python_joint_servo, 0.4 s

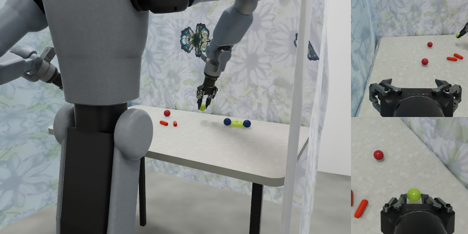R joints 41 62 -104 78 103 -27 -6, 615 -89 66, 30 32 -90, 74 -67 0, 34. L joints 108 -80 -73 -136 -14 35 45, 304 319 134, 78 -24 -57, -28 -96 2, 103. Camera -705 -553 350, 89 40 -23, 41 -91 0
right.servo_j([0.722, 1.087, -1.819, 1.369, 1.790, -0.469, -0.105])
right.gripper.move(0.034)
left.servo_j([1.888, -1.401, -1.270, -2.375, -0.250, 0.610, 0.783])
left.gripper.move(0.103)

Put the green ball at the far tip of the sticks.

right.servo_j([0.741, 1.022, -1.836, 1.380, 2.014, -0.475, 0.086])
right.gripper.move(0.024)
